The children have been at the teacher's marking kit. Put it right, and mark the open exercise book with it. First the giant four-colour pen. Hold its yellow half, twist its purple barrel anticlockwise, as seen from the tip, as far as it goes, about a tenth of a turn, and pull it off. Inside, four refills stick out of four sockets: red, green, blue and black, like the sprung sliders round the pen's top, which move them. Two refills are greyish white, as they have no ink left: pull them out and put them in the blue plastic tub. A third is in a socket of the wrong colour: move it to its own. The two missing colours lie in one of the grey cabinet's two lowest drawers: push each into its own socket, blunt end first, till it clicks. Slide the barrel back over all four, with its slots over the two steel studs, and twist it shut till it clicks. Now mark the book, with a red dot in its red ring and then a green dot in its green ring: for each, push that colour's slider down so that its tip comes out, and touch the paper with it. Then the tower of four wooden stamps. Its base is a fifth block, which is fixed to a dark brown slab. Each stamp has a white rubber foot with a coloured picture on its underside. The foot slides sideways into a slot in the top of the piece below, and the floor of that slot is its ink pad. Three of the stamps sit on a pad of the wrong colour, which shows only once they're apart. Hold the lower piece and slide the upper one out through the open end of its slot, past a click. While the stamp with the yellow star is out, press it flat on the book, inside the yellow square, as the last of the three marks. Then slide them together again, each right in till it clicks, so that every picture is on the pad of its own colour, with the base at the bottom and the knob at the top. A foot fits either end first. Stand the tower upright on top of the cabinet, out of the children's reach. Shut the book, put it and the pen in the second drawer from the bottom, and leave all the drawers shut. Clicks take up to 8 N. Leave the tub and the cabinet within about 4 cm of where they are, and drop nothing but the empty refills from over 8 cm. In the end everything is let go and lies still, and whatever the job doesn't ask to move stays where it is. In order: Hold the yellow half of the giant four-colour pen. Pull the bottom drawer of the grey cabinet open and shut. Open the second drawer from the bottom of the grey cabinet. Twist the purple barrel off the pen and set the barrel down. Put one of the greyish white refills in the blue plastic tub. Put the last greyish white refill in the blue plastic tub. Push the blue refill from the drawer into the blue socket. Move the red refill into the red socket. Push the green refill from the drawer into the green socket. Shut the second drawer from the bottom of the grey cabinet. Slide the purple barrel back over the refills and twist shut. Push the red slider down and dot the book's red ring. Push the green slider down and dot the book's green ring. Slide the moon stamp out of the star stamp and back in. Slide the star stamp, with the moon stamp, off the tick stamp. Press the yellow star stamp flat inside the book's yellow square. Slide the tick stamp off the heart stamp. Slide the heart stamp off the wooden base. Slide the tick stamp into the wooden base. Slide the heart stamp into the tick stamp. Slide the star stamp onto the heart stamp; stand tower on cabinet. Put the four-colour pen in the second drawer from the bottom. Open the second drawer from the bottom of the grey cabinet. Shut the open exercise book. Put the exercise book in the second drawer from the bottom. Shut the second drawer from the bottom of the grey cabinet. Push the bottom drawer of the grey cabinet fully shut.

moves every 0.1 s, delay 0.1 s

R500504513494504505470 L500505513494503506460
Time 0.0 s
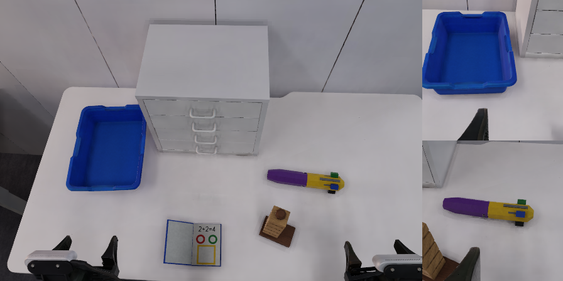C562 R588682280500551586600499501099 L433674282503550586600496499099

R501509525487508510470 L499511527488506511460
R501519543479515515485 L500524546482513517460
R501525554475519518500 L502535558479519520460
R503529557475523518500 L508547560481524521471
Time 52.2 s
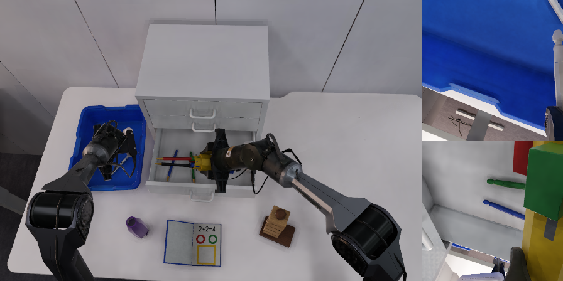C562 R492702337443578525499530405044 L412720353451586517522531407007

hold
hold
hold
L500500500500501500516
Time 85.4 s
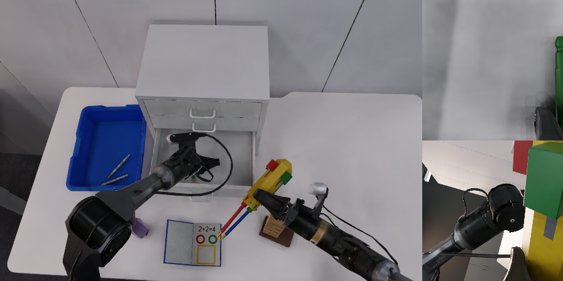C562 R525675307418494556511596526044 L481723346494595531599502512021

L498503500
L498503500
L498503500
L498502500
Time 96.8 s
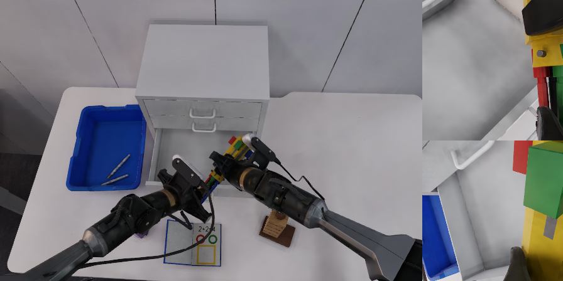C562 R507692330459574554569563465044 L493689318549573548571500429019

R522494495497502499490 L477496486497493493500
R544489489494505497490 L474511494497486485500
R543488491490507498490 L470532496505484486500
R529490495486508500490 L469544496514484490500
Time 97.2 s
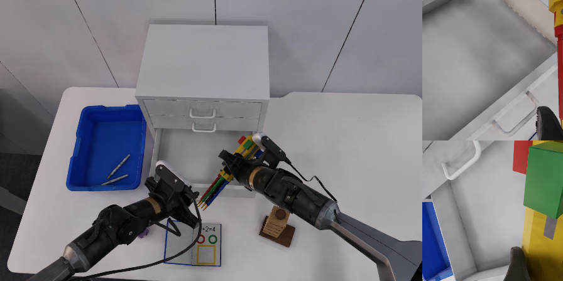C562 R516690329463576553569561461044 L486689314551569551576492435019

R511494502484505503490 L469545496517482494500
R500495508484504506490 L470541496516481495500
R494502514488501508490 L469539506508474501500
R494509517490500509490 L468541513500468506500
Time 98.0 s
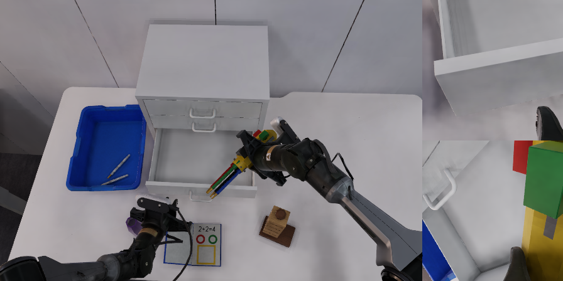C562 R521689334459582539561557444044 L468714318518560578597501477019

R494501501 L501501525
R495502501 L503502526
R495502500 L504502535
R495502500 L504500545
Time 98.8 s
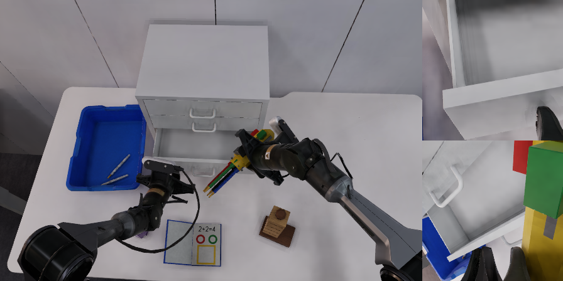C562 R520689335457582539559558444044 L470715346517561578598502478019

L502498551
L502498544
L502498535
L501498530500501501500
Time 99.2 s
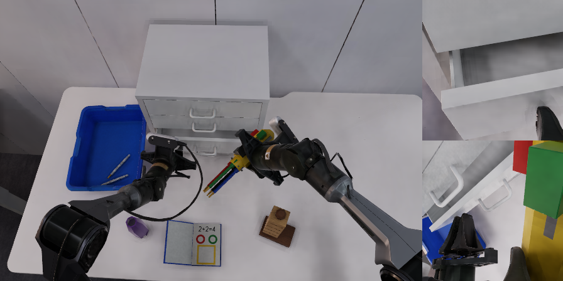C562 R520689335457582539559558444044 L471715362517561578597501478019

L500498523
L500498518
L500499514
L500499512
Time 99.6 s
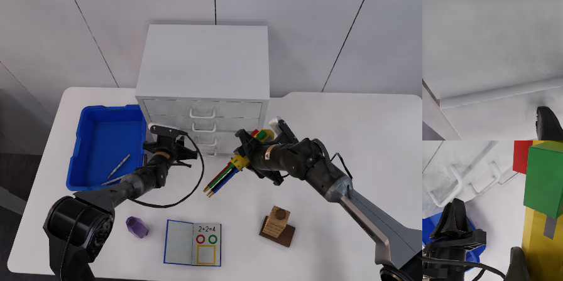C562 R520689335457582539559558444044 L471715367517561577597501478019

L500499508
L500499505
L499497505
L499497505
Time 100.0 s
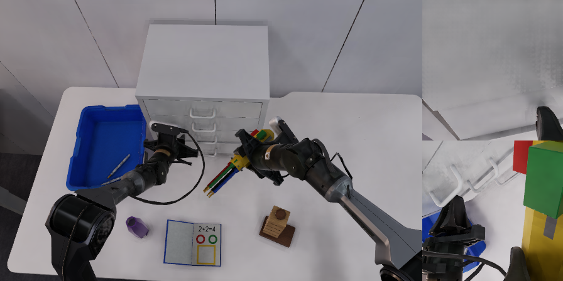C562 R520689335457582539559558444044 L472715369517562577597501477019

L498497505
L498496505
L498496505
L498496505
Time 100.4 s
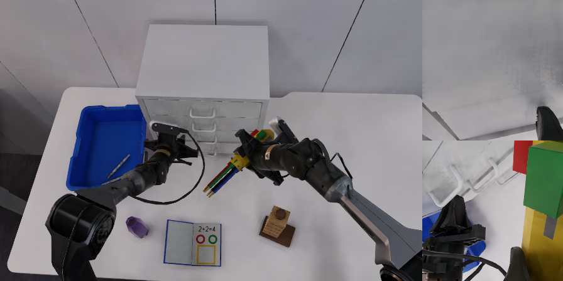C562 R520689335457582539559558444044 L472715369518562576597501476019

L498496504
L498496504
L498497497502499500540
L498497490502499500540
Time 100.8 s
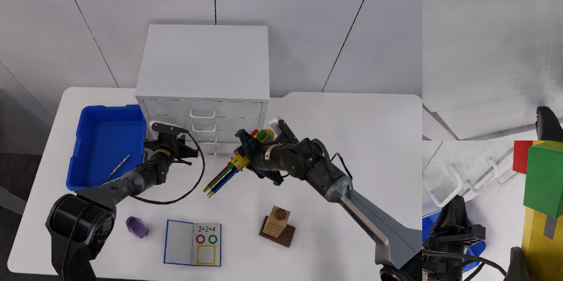C562 R520689335457582539559558444044 L472716368518562576597501476026

L489498474498496497536
L482499459493494494518
L471501443482490488506
L463504433473486483500
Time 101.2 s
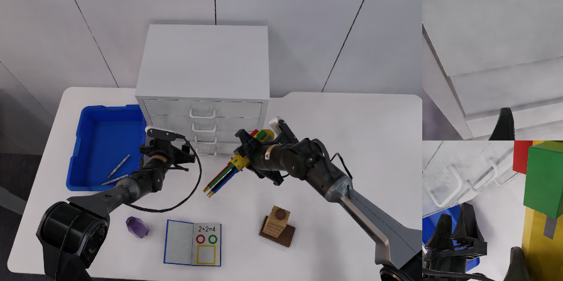C562 R520689335457582539559558444044 L468714362517563576598498479069

L461499429466484481500
L463494427463485480500
L469492423460486483500
L475492417458487486500
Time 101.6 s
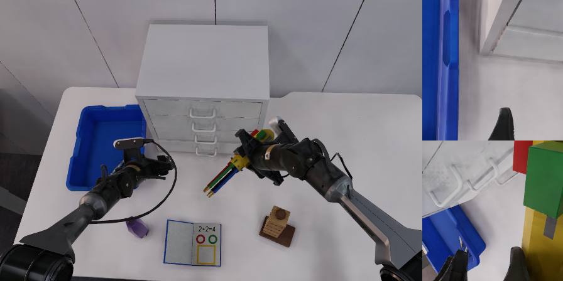C562 R520689335457582539559558444044 L454710343519581555597476502069

L480503414458485493500
L480512414459484501500
L475525418463482512500
L470533421466480520500
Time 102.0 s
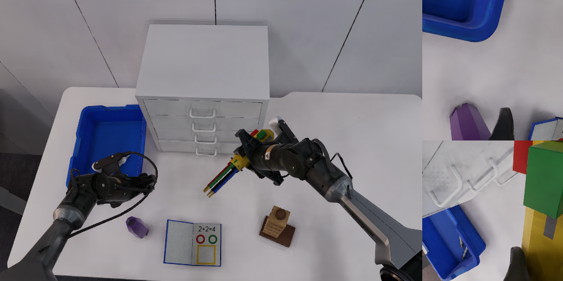C562 R520689335457582539559558444044 L445710320518596521593477530069

L479526443476486516500
L487515464486493509500
L496507480493498503500
L500506484494499501500
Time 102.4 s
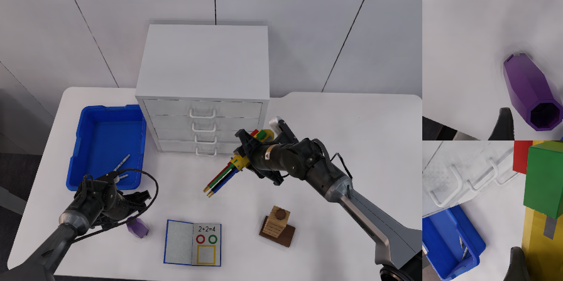C562 R520689335457582539559558444044 L439715307501600502589498546069

L501506485495500501500
L501506486495500500500
L500504488496500500500
L500502492
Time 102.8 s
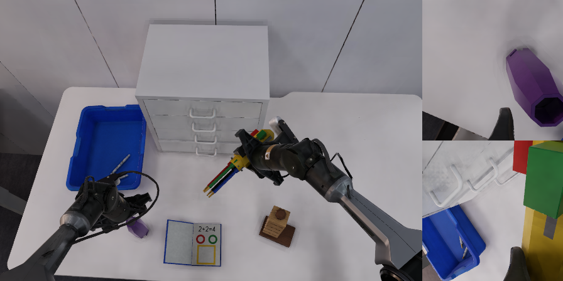C562 R520689335457582539559558444044 L439716304501600499589500546069

L500501496
hold
hold
hold
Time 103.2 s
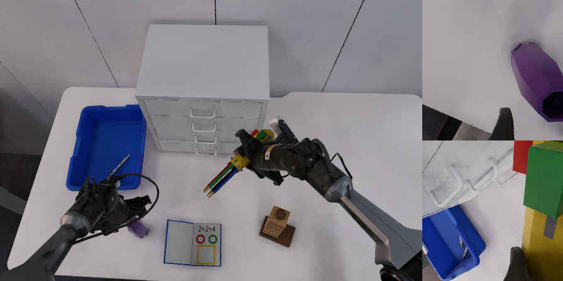C562 R520689335457582539559558444044 L439717303500600498589500546069

L501514499
L502528499500501500500
L502539501
L502543505
L502537506
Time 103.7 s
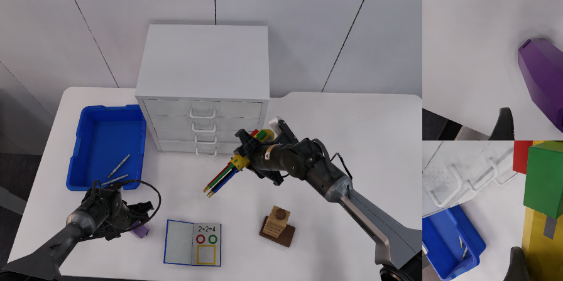C562 R520689335457582539559558444044 L439725301500600496589502545069

L501530506
L501518506
L501509506
L501504505
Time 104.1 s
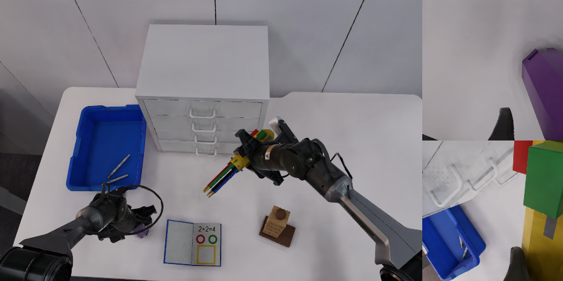C562 R520689335457582539559558444044 L439734301500600496589502545069

L501503503
L501502503
L501502503
L501502502
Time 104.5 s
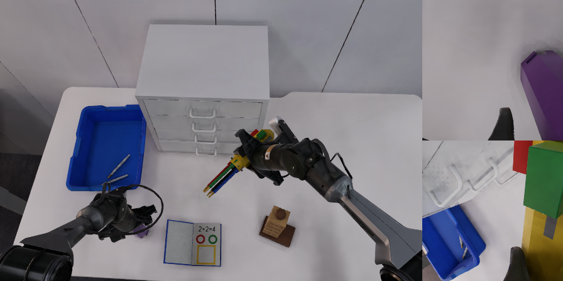C562 R520689335457582539559558444044 L439734302500600497589501545069

L500501502
hold
hold
L500500500500500500460
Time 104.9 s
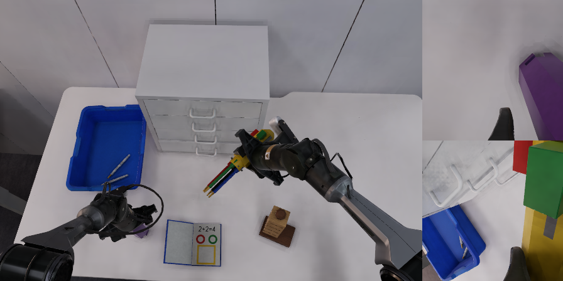C562 R520689335457582539559558444044 L439735302500600498589501545069

L500500500500500500460
L500500500500500500460
L500500500500500500460
L500500500500500500460
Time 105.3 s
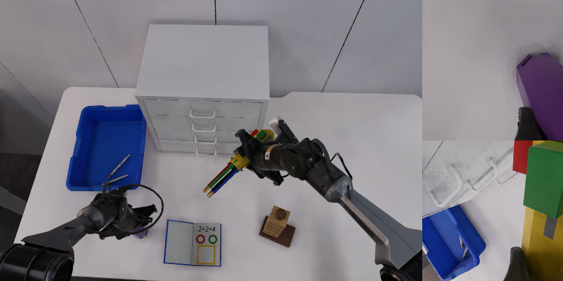C562 R520689335457582539559558444044 L439735302500600498589501545044

L500500500500500500460
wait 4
L500493500
L500486500
R501501498498500501490 L507473505506502500490
R502502496497500503490 L514462511512505501490
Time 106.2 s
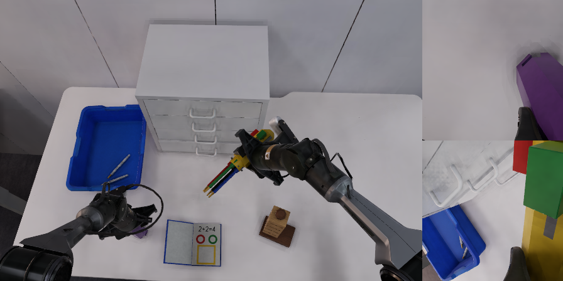C562 R520689335457581539559558444044 L439733302501600498589500545044

R507503494495500505490 L528450516523508499490
R510503492494500507490 L537443517531511497490
R516499495495501508490 L538440510536511493490
R521497497497501508490 L533441502536511490490
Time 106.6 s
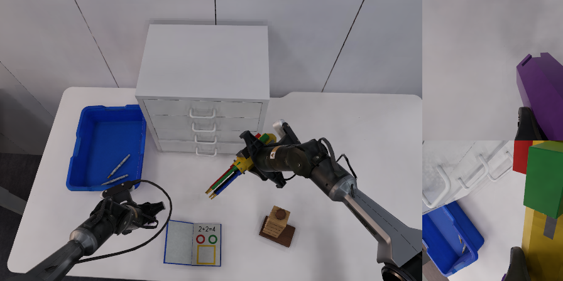C562 R522691333453581534556557440044 L449717306504597523593488534044

R523497501497500506490 L526448499536511486490
R523498503497499505490 L523452500535512483490
R514498504496499506490 L529456501532515480490
R505499503495498506490 L537457502530518478490
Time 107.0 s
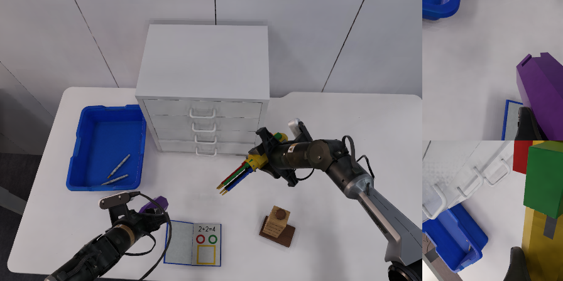C562 R530692335448579533551559437044 L458702305524579556593464512044

R493499501493498508490 L546453500528521476490
R484499500491497509490 L551448497527523475490
R477497500491497510490 L551441492527523473490
R474496499491497510490 L548436488527523473490
